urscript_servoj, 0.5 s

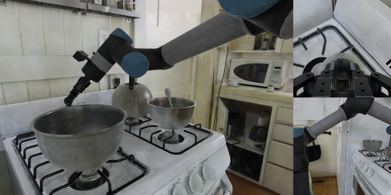R joints -201 -32 52 -136 -56 -49, 947 -71 155, 55 39 -74, 59 -81 0, 16. Camera 392 366 315, 47 -85 -23, -88 -48 0
servoj([-3.5091, -0.5611, 0.9069, -2.3788, -0.9693, -0.8490])
rq_move(208)

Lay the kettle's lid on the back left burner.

servoj([-3.4357, -0.4259, 0.7686, -2.4152, -0.9954, -0.7766])
rq_move(255)
